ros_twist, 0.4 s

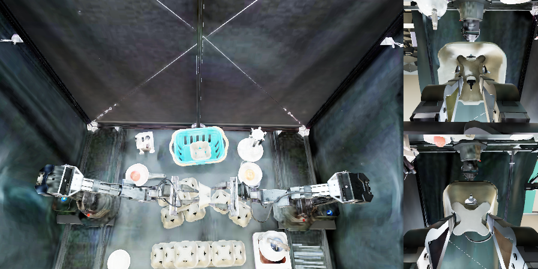R -1 -58 250, 0 100 -3, -100 0 1, 51. L -2 -4 252, 0 -100 1, 100 0 -1, 23. Camera -223 -3 1254, 44 -1 -90, 2 -100 2

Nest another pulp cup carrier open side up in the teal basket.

right_twist: {linear: {x: 0.000, y: -0.001, z: 0.000}, angular: {x: 0.00, y: 0.00, z: 0.00}}
right_gripper: {position: 0.021}
left_twist: {linear: {x: -0.001, y: -0.034, z: 0.001}, angular: {x: 0.00, y: 0.00, z: 0.00}}
left_gripper: {position: 0.022}
